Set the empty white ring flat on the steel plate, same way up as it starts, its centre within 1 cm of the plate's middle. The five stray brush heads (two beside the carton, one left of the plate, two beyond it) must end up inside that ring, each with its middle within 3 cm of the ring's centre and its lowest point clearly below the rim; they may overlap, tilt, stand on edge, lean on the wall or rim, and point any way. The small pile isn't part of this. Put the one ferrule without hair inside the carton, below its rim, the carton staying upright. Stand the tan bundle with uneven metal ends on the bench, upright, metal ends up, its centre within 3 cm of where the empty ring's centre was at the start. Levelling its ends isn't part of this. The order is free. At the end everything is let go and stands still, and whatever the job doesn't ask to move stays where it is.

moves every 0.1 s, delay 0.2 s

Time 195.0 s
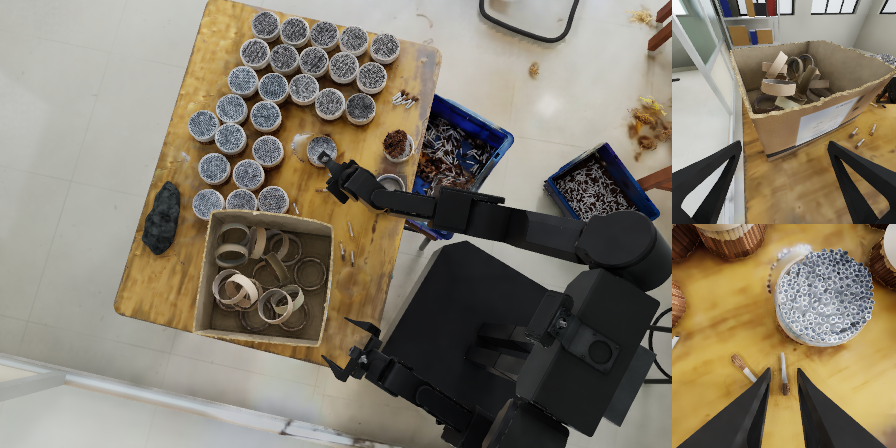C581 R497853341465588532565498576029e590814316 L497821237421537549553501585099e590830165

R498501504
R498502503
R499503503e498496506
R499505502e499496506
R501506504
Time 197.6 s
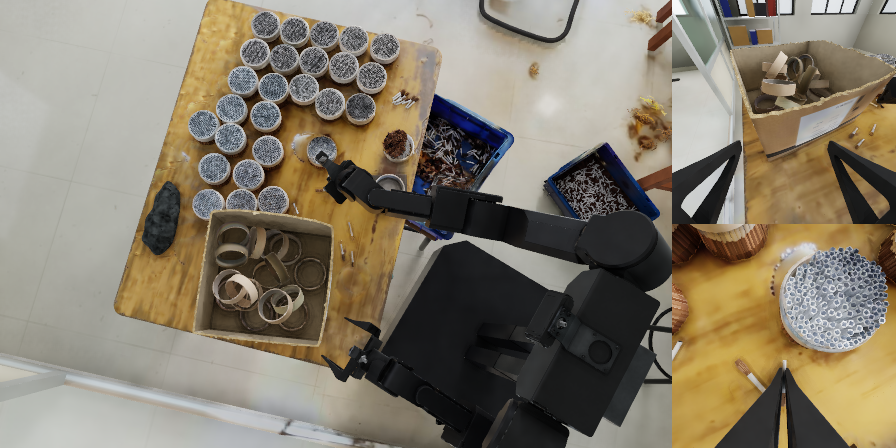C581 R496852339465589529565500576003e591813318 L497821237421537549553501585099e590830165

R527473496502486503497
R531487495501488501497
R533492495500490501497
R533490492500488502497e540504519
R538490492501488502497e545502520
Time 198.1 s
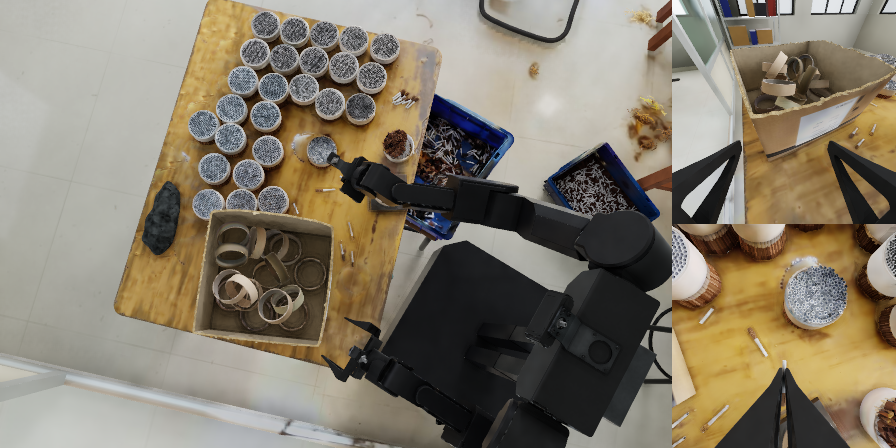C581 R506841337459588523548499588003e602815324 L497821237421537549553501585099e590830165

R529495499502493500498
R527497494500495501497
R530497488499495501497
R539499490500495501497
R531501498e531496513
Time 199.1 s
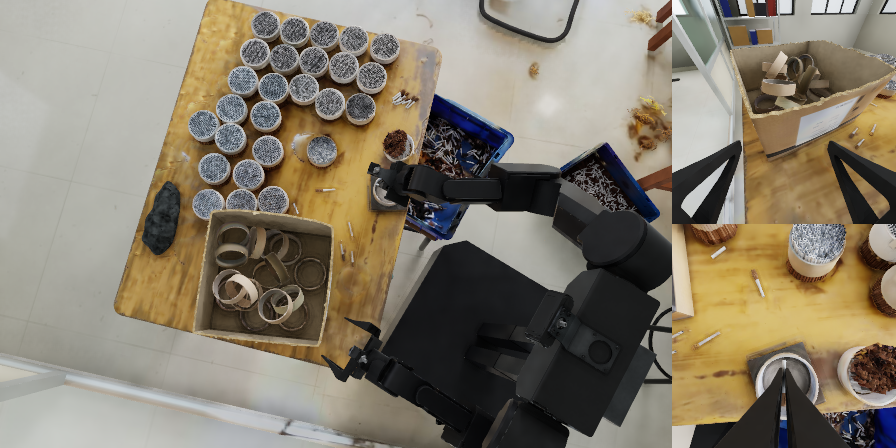C581 R530843332454587516532500595003e627815333 L497821237421537549553501585099e590830165

R504508501500498500498
R503509502e504495507
R505512502e504495507
R505512505
R502509505
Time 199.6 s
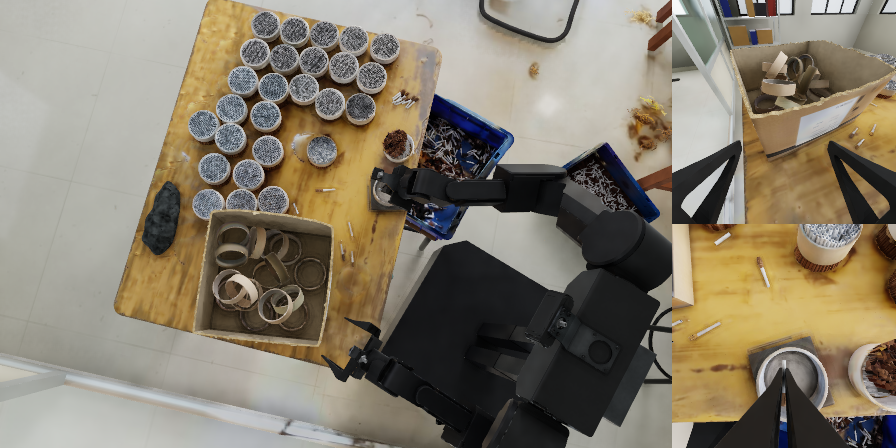C581 R531846331453587514529500596003e629816333 L497821237421537549553501585099e590830165

R502507503
R502505502
R502503502
R502502501
R502502501
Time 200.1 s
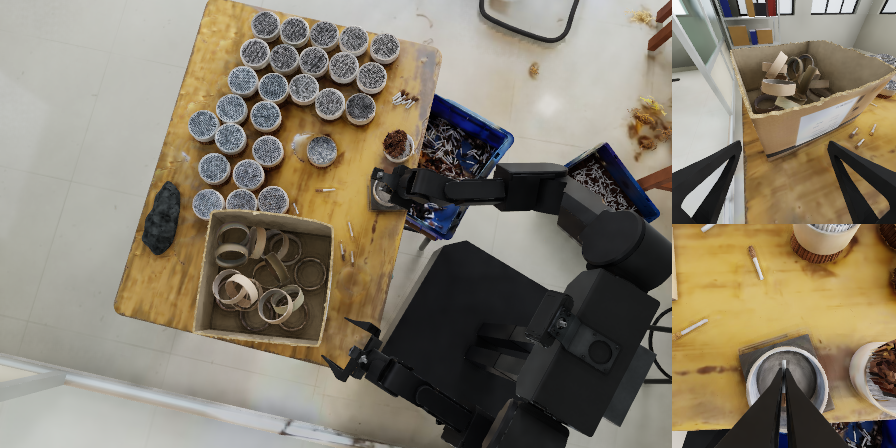C581 R531848332453587515530500596003e630815334 L497821237421537549553501585099e590830165

R502502501
R502502501
R502501501
R502501501
R502501501
R502501501
R502501501
R502501502
R502501502
R501501501
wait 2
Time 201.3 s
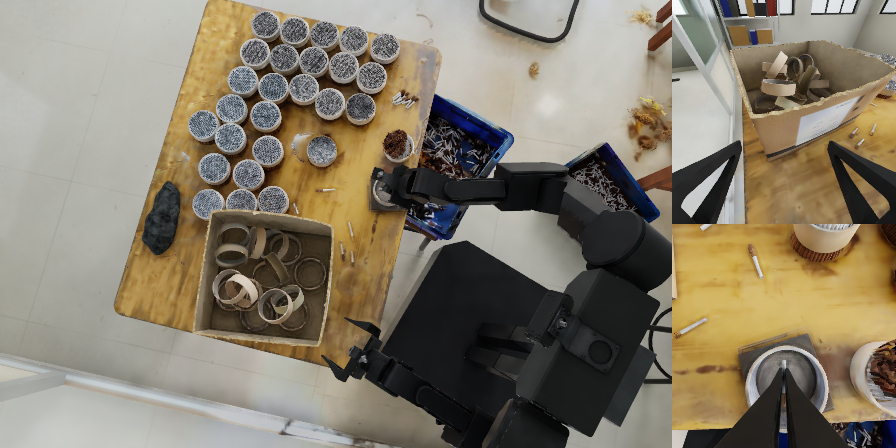C581 R531848332453587514529500596003e630815334 L497821237421537549553501585099e590830165

hold
hold
R501501501500499500518
R501501501500499500518
R502501502500500499514
R501500501
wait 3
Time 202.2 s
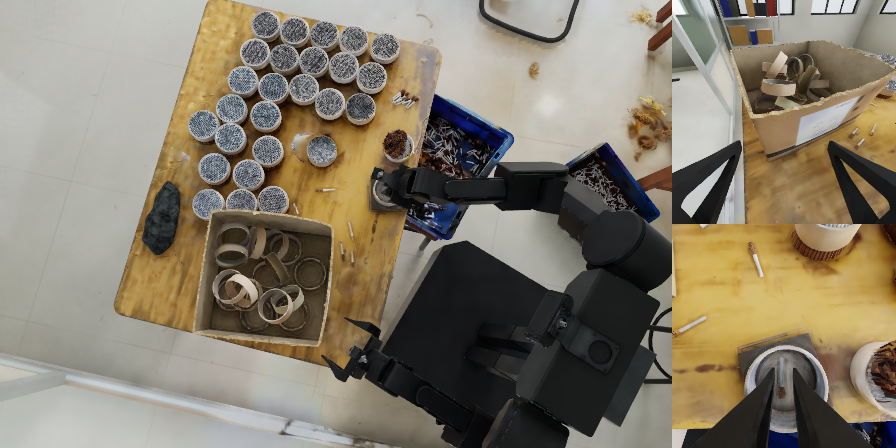C581 R531848332454587514529500596020e630814335 L497821237421537549553501585099e590830165

R499488501500498500500
R498476500500496501500
R485472502501493502500
R469468503502490504500
R460478505502490504510
R460494505500490501510
R463503501499491499506e466485508
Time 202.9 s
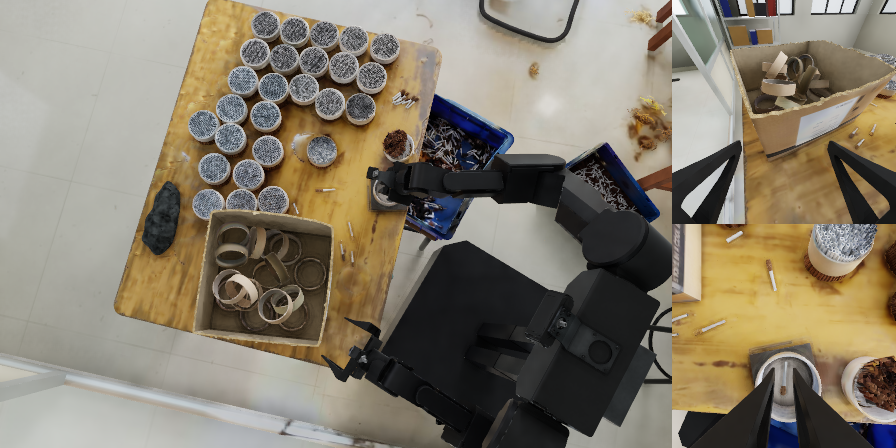C581 R525840333452587508515499599024e624810339 L497821237421537549553501585099e590830165

R462503503500492500500e465484507
R461503504501490501500
R463505502500491500500
R465510502500492499500
R467511503500493500500
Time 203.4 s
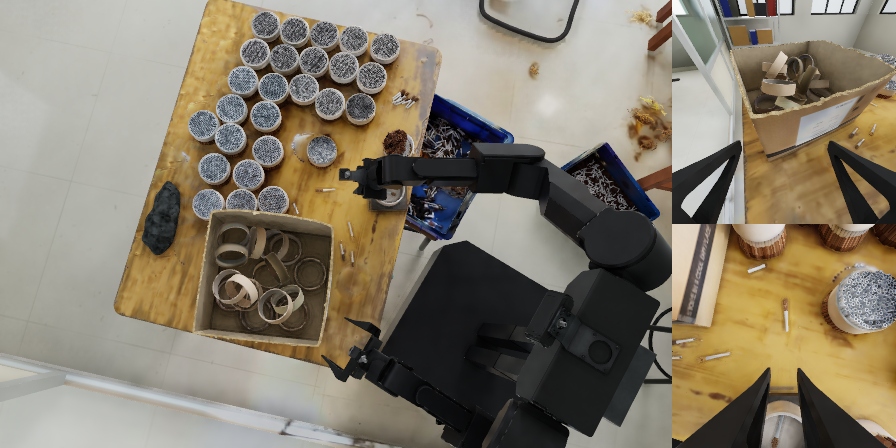C581 R506844332452588497494500600029e608803341 L497821237421537549553501585099e590830165

R472512504500494499500
R481508503500496499500
R485507504
R487507502500499501500
R487506500500498500500
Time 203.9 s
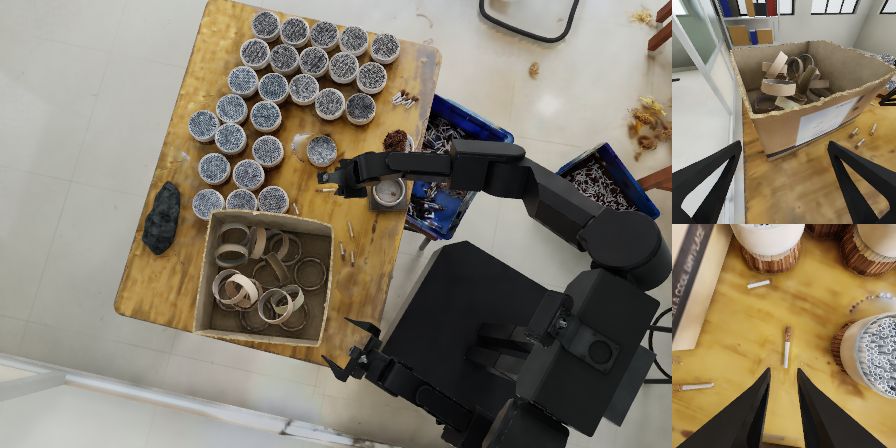C581 R497849333453588493486500599029e598799340 L497821237421537549553501585099e590830165

R489503499
R490501500
R493500499
R494501499
R495503498
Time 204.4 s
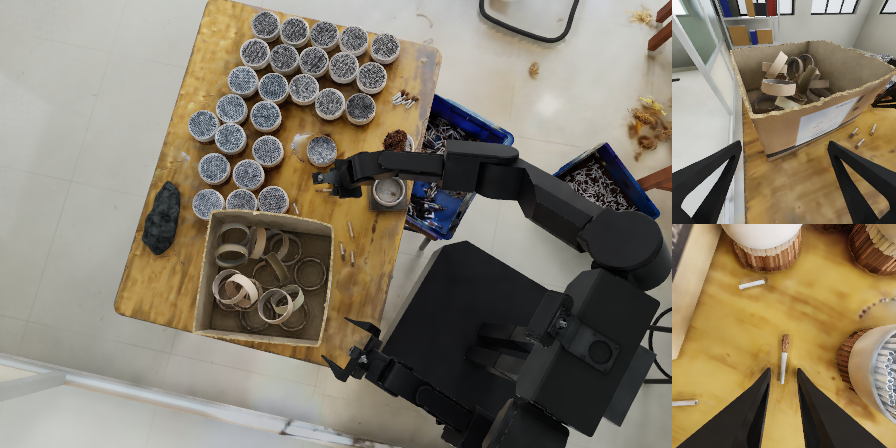C581 R495853334453588492485502599029e594798339 L497821237421537549553501585099e590830165

R496505498
R500500500
R500500500
hold
R498499497
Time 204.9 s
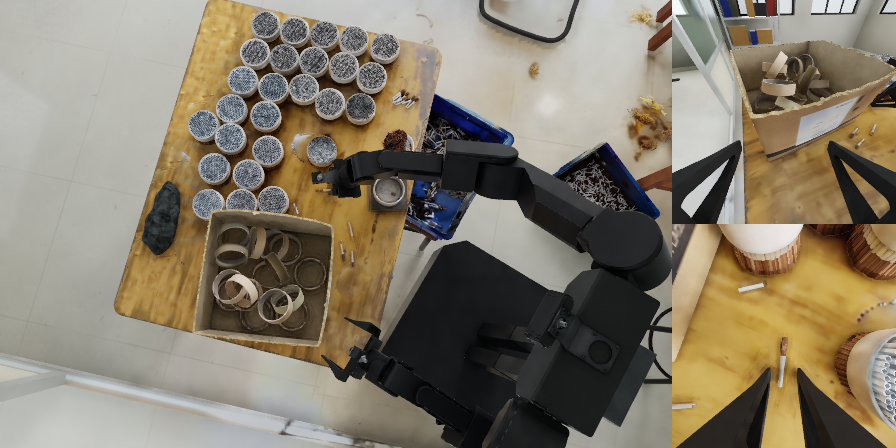C581 R494853334452587491485501599029e594797339 L497821237421537549553501585099e590830165

R499500498500500500484
R499501498500500500484
R499502498500499500478
R499502498500499500488
R500498499
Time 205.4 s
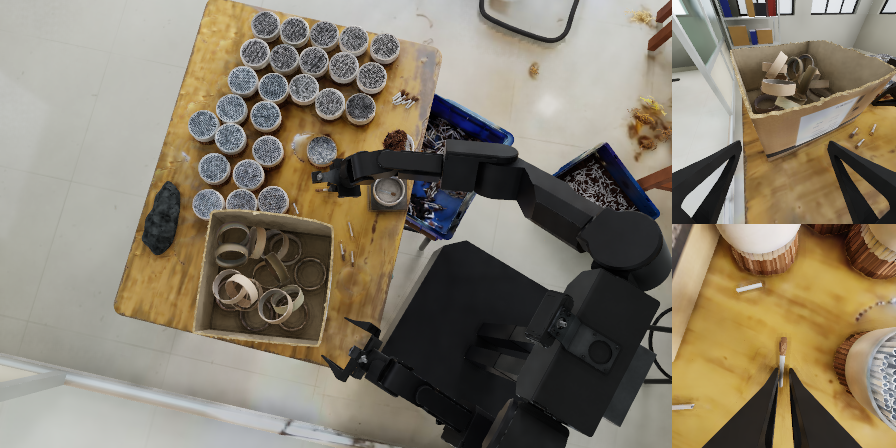C581 R494853334452587492485501599003e594797339 L497821237421537549553501585099e590830165

R500493499
R503480498500495500500
R506469497500491502497
R516466501501488503497
R524468500501485503497
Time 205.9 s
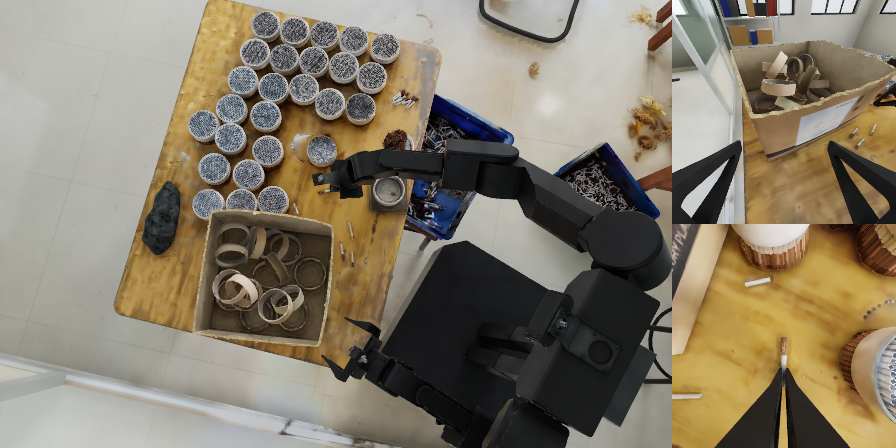C581 R497851333456589488479503598003e596796341 L497821237421537549553501585099e590830165

R521475499502487504497
R524482497501488503497
R529486493500485502497
R530491495500487502497
R534496497500488501497
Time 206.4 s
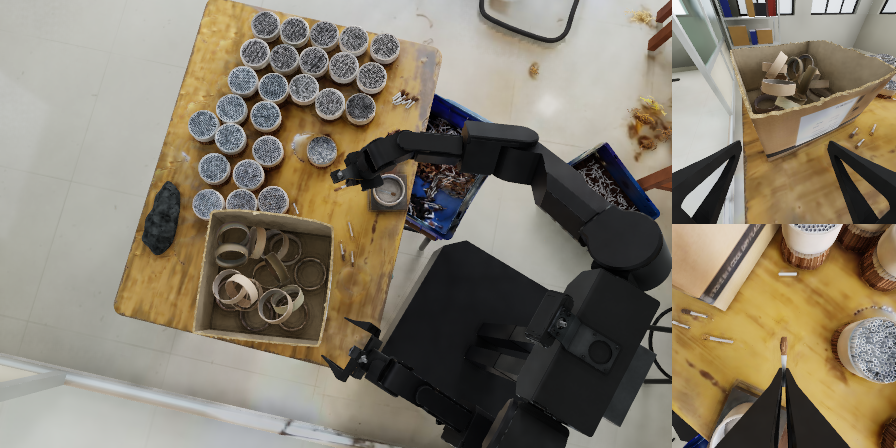C581 R511839334457588478454500589003e608792350 L497821237421537549553501585099e590830165

R536498492500485500497
R531498492500487500497
R531500494500487501497
R533501491500485501497
R532502494500488500497
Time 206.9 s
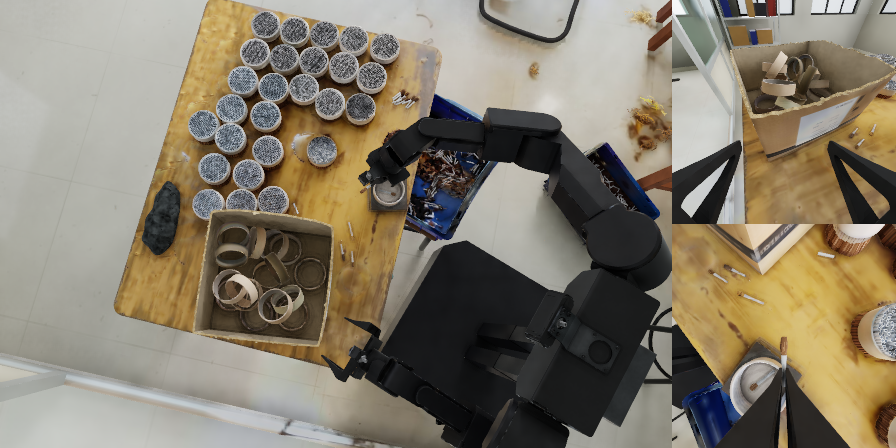C581 R525838333462587469437500577003e618789355 L497821237421537549553501585099e590830165

R524508495500490500497
R517512494500490500497
R514515495500492499497
R511513498500495499497e504507496
R506514502e502508496
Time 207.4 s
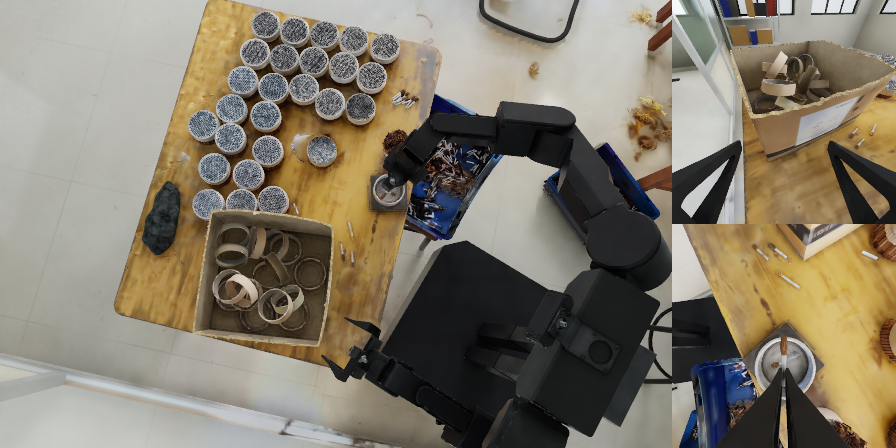C581 R535840331468587462423499564003e624788357 L497821237421537549553501585099e590830165

R501512500499499500497
R498508500
R496507498
R496507498499499501497
R497508498
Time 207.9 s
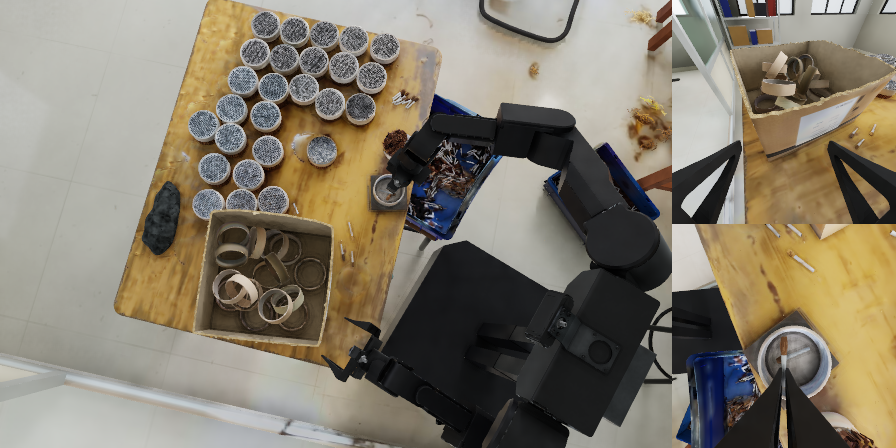C581 R538846332471588462421500561003e624789356 L497821237421537549553501585099e590830165

R497507499
R498503498
R498502497
R498501497
R499501497
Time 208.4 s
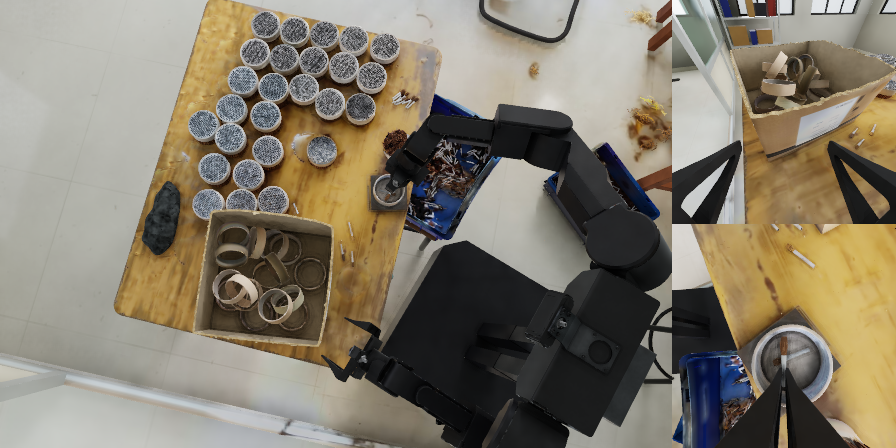C581 R537848333471588462420500561003e623790355 L497821237421537549553501585099e590830165

R499501497
R499501497
R499501497
R499501497
R499501497
R499500497
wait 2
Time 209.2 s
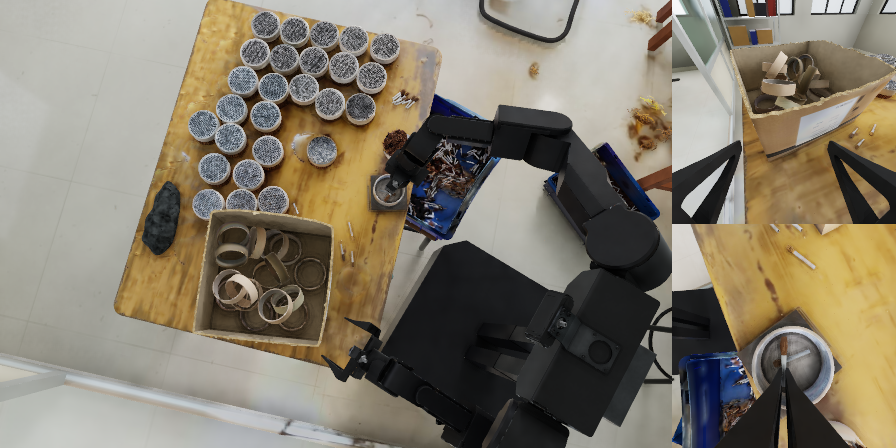C581 R537848332471587461421500561003e623790355 L497821237421537549553501585099e590830165

hold
R499499499500499500517
R499500499500499500517
R499500500500500500514
hold
hold
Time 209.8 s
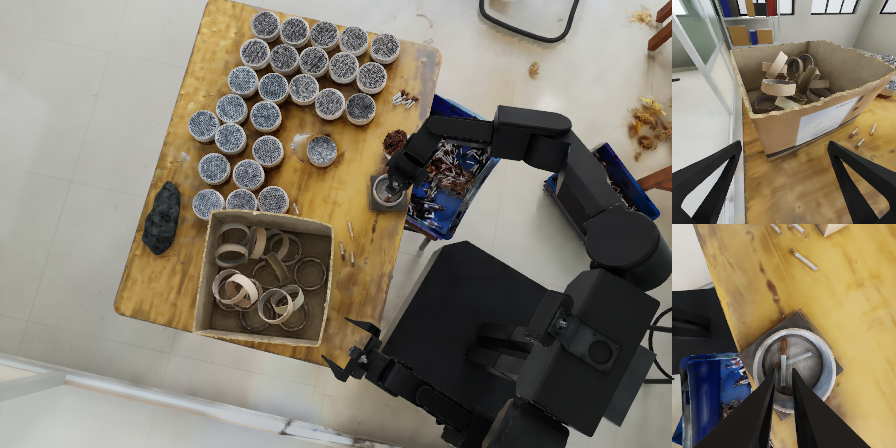C581 R537848331471587461420500560019e623790355 L497821237421537549553501585099e590830165

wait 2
R499488501500497500500
R498476500500494500500
R488474495500489501500
R476475490501485503500
R468485483500485503510
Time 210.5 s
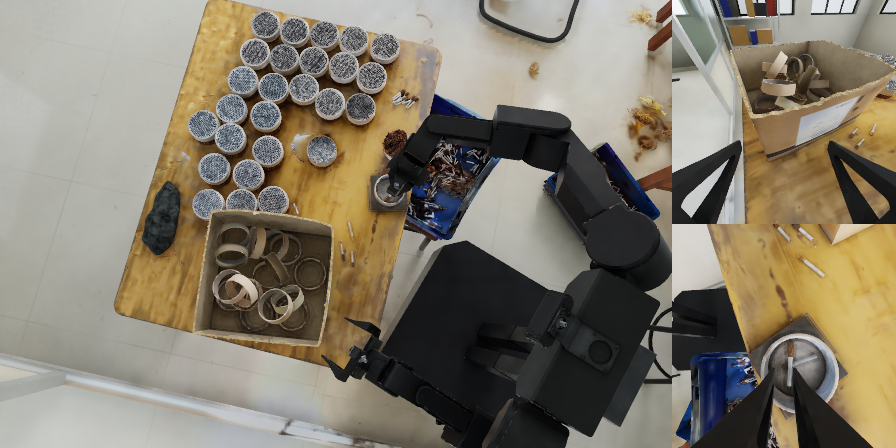C581 R537843329476587457414501550020e617789354 L497821237421537549553501585099e590830165

R467493474499484502510
R477497484499490500506
R476498488500491500500e464487493
R475500487501487500500e457485489
R478496491501490500500
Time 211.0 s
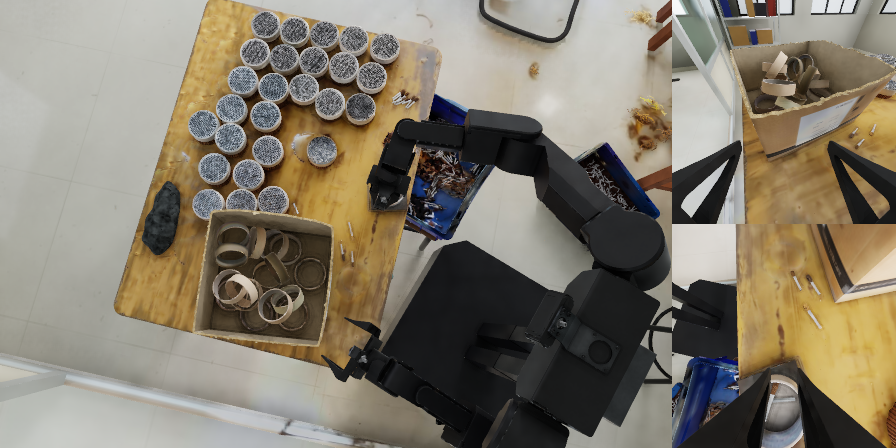C581 R526842319486585450404501528029e600787350 L497821237421537549553501585099e590830165

R473495481498489502500
R474502483499486501500
R476494487497493501500e464466494
R477496489503489501500e458456492
R484507495503488500500
